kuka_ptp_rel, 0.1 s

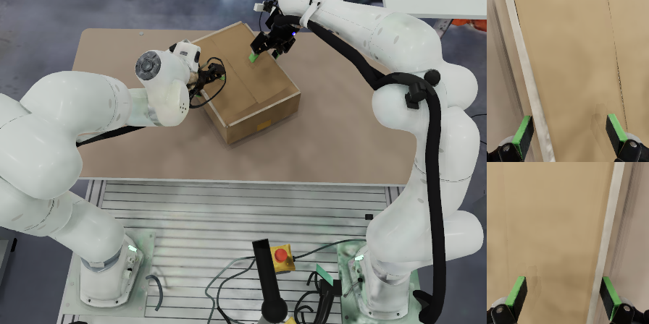R joints 7 31 20 -87 24 113 -16, 582 -23 103, -23 49 -84, 46 -71 -54, 87. L joints -26 -8 -8 -150 -31 177 -29, 480 128 101, 47 -33 -82, 34 -79 51, 87. Camera -266 0 1111, 44 2 -90, 4 -100 0

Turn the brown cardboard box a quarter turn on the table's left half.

R: PTP_REL {A1 0.33, A2 -1.16, A3 -0.06, A4 -1.84, A5 1.03, A6 1.64, A7 3.02}
L: PTP_REL {A1 -2.32, A2 -0.42, A3 3.82, A4 0.75, A5 -4.88, A6 -2.68, A7 9.05}
